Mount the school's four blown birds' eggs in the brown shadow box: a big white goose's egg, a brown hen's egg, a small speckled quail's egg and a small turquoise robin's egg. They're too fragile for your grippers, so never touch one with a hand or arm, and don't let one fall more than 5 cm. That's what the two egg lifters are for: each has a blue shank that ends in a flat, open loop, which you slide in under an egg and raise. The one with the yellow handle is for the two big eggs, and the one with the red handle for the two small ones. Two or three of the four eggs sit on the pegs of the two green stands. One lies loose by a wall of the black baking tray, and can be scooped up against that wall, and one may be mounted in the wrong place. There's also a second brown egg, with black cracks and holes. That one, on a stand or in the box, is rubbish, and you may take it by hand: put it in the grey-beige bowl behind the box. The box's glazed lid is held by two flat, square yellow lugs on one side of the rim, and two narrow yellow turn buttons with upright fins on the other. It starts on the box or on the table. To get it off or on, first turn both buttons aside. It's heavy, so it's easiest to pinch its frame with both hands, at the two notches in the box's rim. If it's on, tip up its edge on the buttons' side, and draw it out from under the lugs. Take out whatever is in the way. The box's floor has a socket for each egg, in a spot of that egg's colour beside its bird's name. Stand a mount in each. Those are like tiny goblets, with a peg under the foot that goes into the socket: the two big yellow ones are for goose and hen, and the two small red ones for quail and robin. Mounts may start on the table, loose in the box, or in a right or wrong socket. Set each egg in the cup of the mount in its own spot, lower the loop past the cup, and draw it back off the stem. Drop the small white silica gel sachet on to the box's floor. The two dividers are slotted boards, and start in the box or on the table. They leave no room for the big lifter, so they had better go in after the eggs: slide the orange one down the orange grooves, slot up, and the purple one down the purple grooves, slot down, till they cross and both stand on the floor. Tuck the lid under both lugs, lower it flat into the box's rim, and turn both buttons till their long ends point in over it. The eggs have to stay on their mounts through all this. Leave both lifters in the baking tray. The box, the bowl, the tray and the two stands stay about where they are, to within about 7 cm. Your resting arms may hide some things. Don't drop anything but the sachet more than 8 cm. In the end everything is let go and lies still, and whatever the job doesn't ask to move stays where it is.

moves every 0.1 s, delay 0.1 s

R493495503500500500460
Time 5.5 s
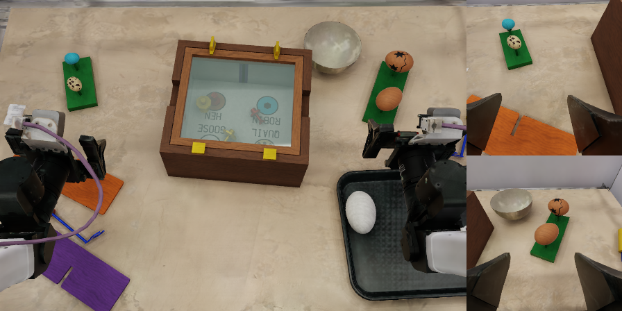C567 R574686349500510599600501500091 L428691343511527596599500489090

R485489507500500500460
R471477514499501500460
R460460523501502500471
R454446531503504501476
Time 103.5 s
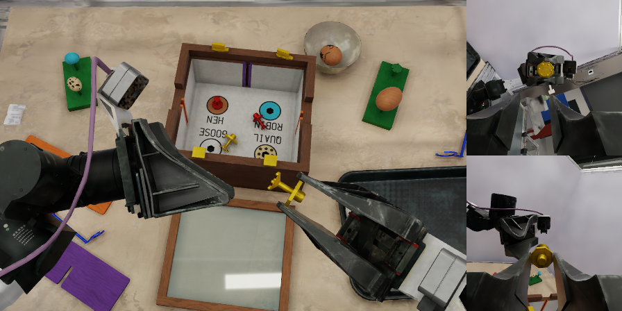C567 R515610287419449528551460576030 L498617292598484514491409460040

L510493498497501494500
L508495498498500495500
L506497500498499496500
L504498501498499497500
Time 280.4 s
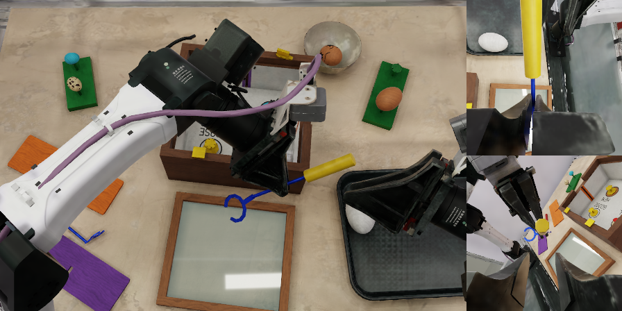C567 R539646302415505552538574555036 L520655305578551464488456411005

hold
R496499503
R493499506500499500500
R489499510
R489498514501500500500
R489495516502501499500
R489492516504502499500
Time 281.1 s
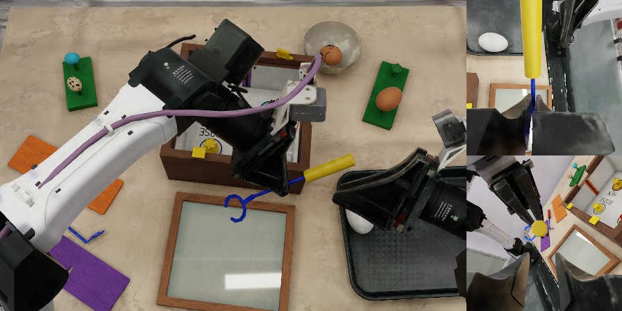C567 R536648302412507547535576554036 L520655305578551464488456411005

R493489513505502499500
R494485513507503500500
R495483512507503500500
R493481511508502500500
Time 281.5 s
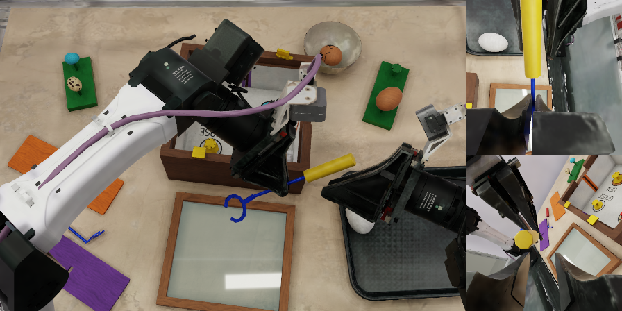C567 R533651305412510547536578551036 L520655305578551464488456411005

R495481510507502500500
R495481511507503501500
R494479511508503501500
R492478511508502501500
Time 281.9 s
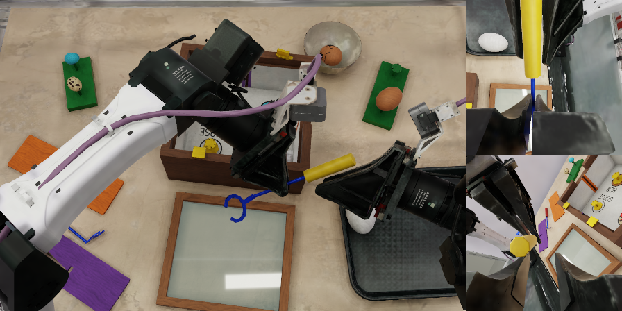C567 R531652306412511547536578551036 L520655305578551464488456411005

R494479511508502501500
R498478510508503501500
R500477509508503502500
R500476507508503502500
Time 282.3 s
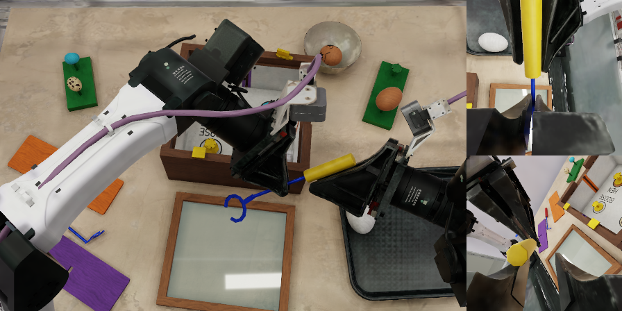C567 R529653307412511546537578551036 L520655305578551464488456411005

R500476506508502502500
R500477506507502501500
R499479505507502501500
R500481505507502501500
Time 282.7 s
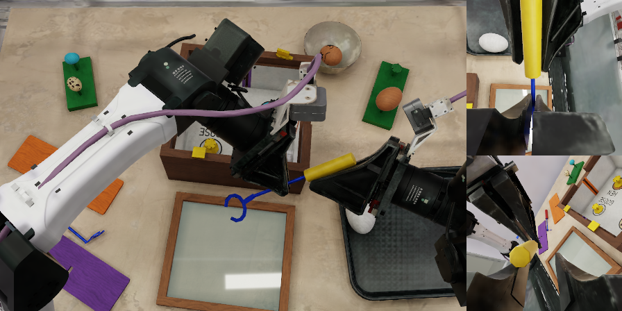C567 R529651308412510547537578551035 L520655305578551464488456411005

R499484504507501501500 L499504498
R500491502504501501500 L499504498
R500504499 L499504498
R500510498496499499500 L499504499
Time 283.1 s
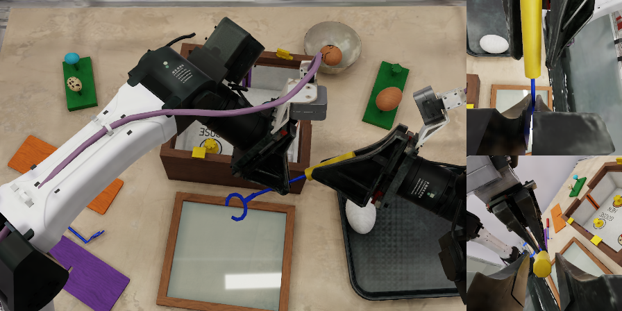C567 R529644309413504549537573558035 L520654305578551464487457411005

R500510498496499499500 L499504499
R500510498496499499500 L499503499
R500510498496499499500 L499502499
R500510498496499499500
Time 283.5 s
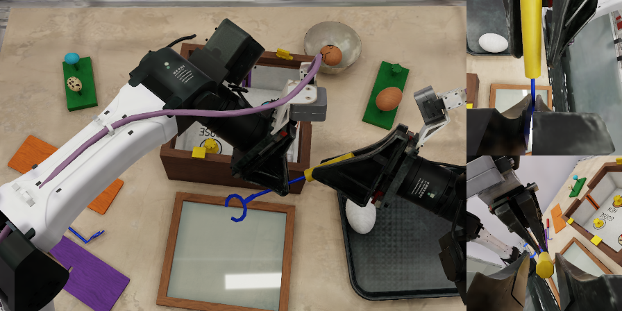C567 R529644309413505549537573558035 L520655305578551464488456411005

R500509498497500499500
R500507499
R500506499
R500505499
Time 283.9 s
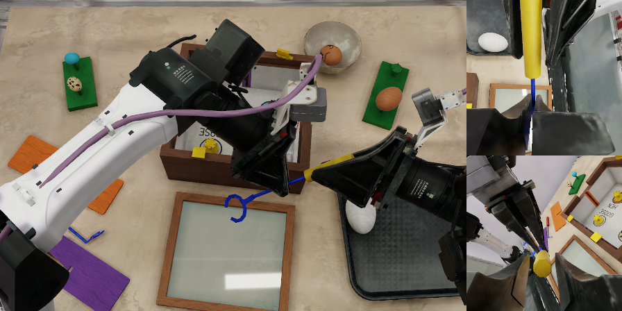C567 R529646309413506549537575555035 L520655305578551464488456411005

R500503500
hold
hold
hold
